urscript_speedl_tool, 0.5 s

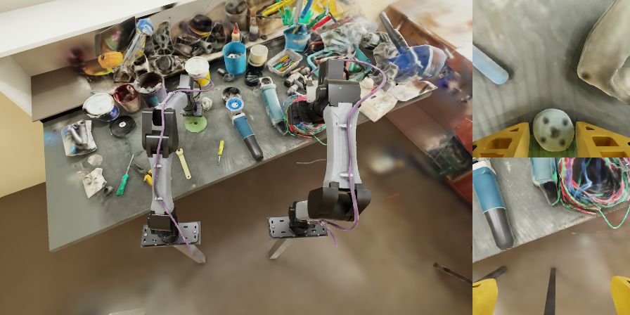R 213 631 488, -7 90 43, 100 4 9, 78. L -210 908 736, 4 91 40, 100 -1 -8, 29. Camera 925, -2 88 48, 100 2 0

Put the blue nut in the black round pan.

speedl(in_tool([0.042, -0.110, 0.078, 0.02, 0.20, -0.03]), a=5) # right
rq_move(40) # right
speedl(in_tool([0.019, -0.029, -0.078, 0.02, -0.04, -0.05]), a=5) # left
rq_move(255) # left
